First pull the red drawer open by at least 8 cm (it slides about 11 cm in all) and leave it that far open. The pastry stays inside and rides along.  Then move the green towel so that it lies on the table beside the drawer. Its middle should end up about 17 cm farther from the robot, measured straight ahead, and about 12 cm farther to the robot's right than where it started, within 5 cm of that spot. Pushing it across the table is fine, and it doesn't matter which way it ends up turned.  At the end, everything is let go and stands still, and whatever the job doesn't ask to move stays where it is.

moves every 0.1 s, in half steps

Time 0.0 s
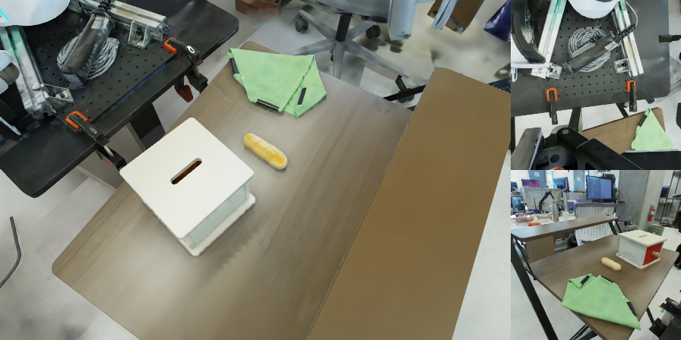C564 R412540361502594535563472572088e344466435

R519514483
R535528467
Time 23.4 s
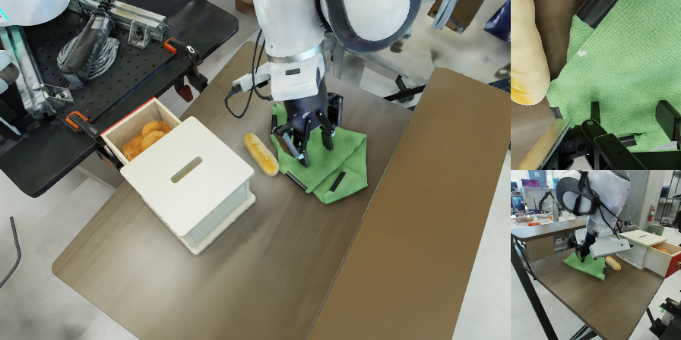C564 R528640326527589464580501561057e450523384

R516532496
R516532498
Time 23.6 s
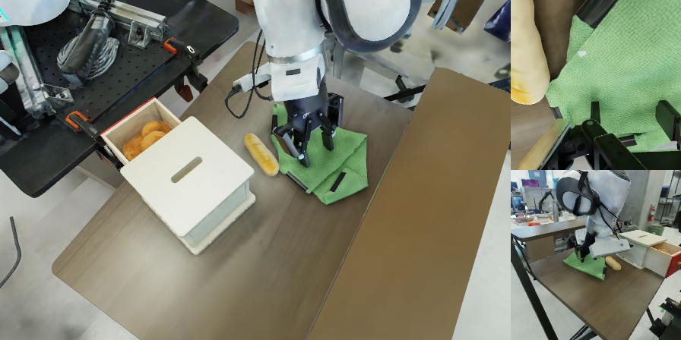C564 R528640326527589464580501561057e450523384

R516532498
R516532498
R506504500
R496476504
R492430506
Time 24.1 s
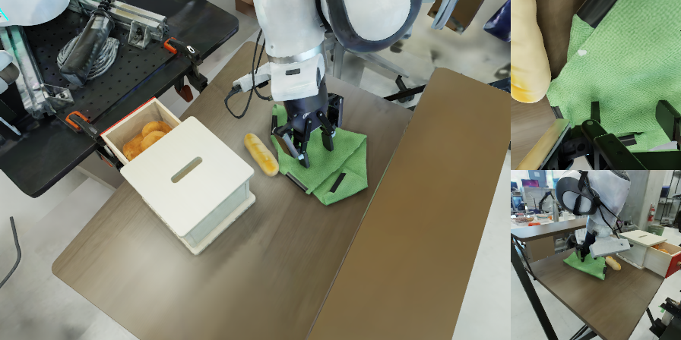C564 R527639326526589463580501560057e450522384

R490384510
R485348522498498494514
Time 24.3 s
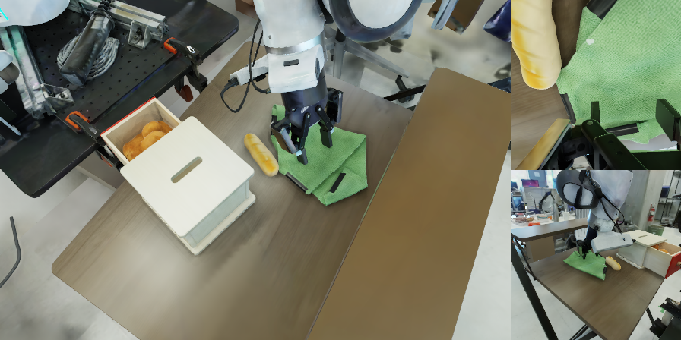C564 R526633325525589462580502560059e449517384

R477328529500498494514
R467346541500496494528
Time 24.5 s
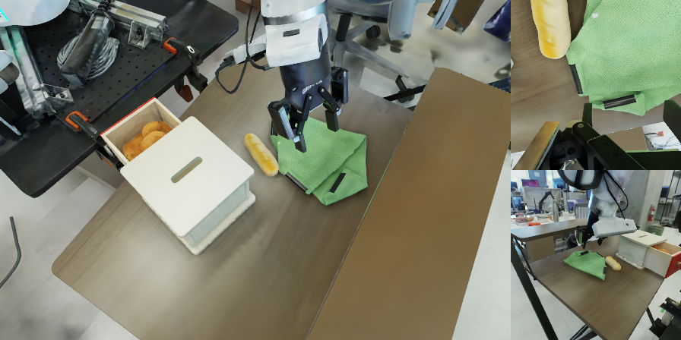C564 R524620325525589461581503559070e446508386

R459372549502496494519
R467424545504494494517
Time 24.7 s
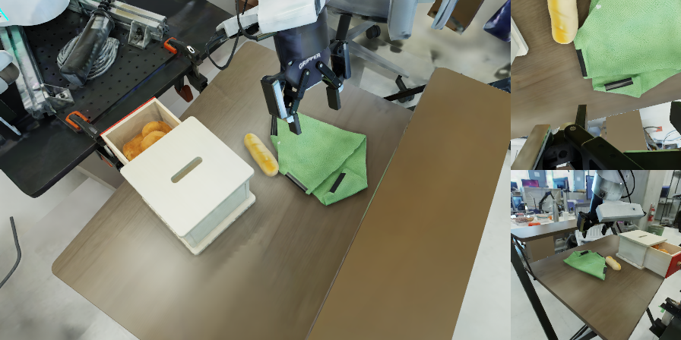C564 R522611327526588461581503559084e442500387

R477462537504494496509
R491490528504494496500
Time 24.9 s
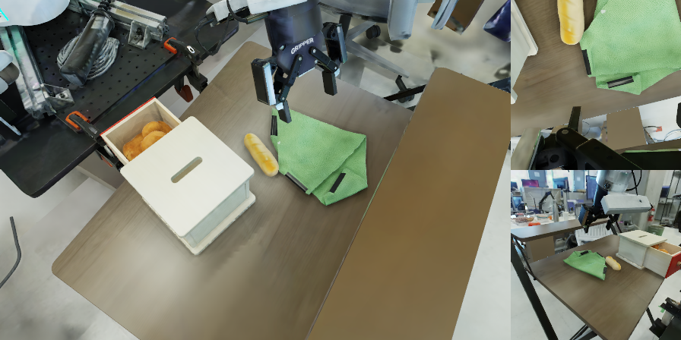C564 R519607328525589461581503559089e440496388

R503502522502494494500
R511504518502496494500
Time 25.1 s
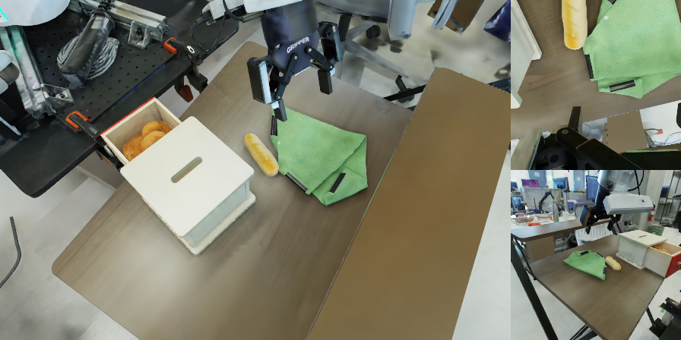C564 R518608329525589462580503560089e440495388

R516500514502496492500
R518494513500496492500
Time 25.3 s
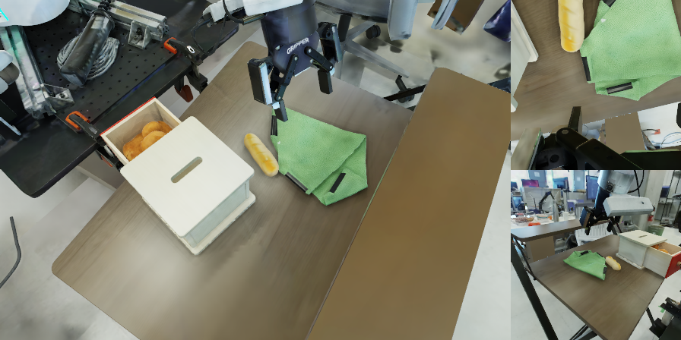C564 R519609330526589462580502560089e440495388

R514492508500498494500
R508492504
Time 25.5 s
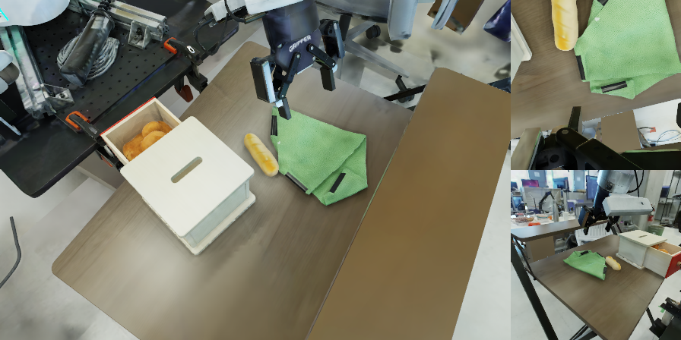C564 R520608331528589463579501561089e439494389

R502494500
hold
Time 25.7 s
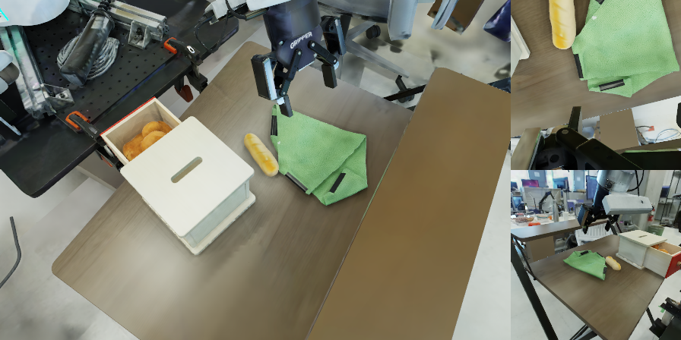C564 R520607331529588463579500561089e439493389

R498502496
R498504496
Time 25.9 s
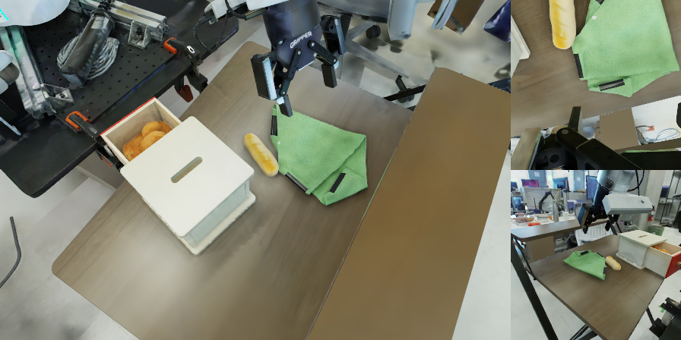C564 R520607331529588463579500561089e439493389

R500504496
R500504498
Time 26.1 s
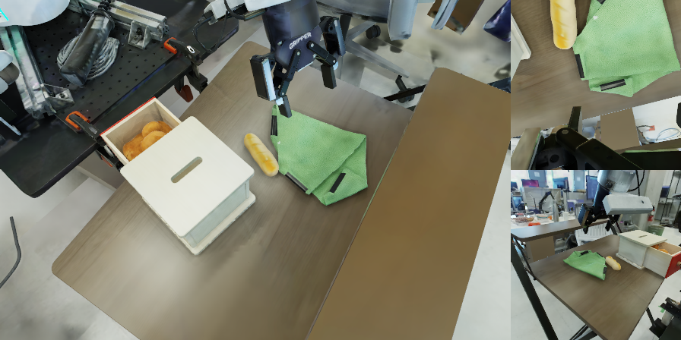C564 R520607331529588463579500561089e439493389

hold
hold
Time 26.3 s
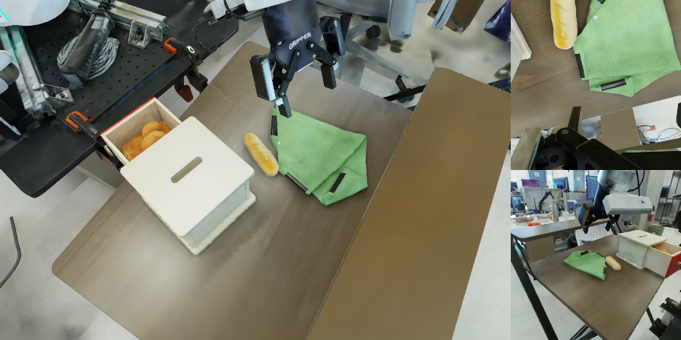C564 R520607331529588463579500561089e439493389

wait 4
R500504498
hold
hold
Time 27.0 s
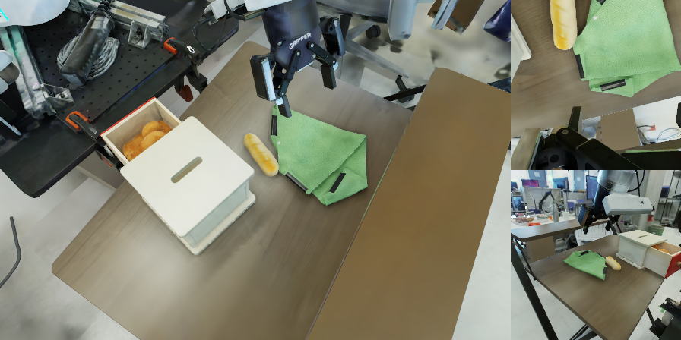C564 R520608331528588463579500561089e439493389

hold
hold
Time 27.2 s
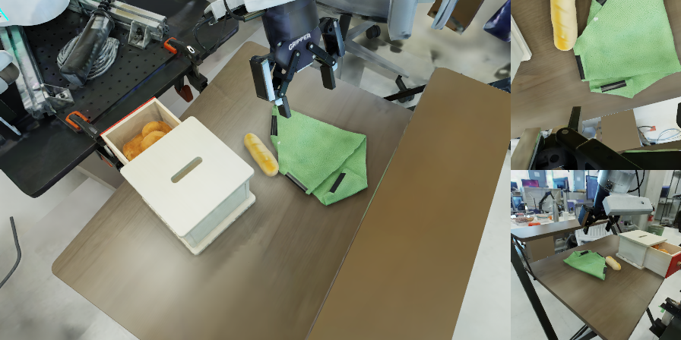C564 R520608331528588463579500561089e439494389

hold
R504498498
R504498498
R504498498
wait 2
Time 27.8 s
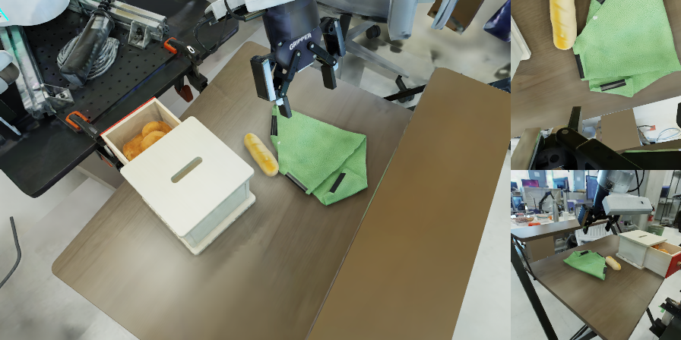C564 R520607331528588463579500561089e439494389

done
